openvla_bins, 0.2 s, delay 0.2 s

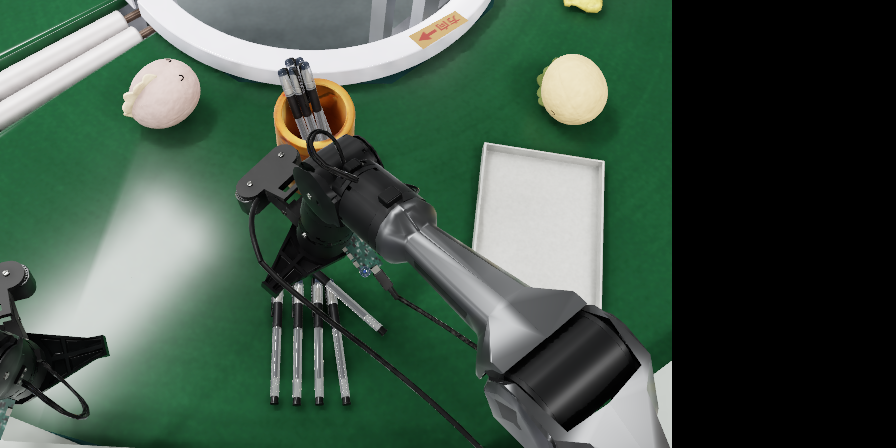R -20 36 868, -11 35 93, -66 67 -33, 23. L -308 152 785, -14 23 96, -95 23 -19, 9. Camera 850, 2 -45 -89

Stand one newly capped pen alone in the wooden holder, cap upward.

128 128 128 128 128 128 69 128 128 128 128 128 128 28
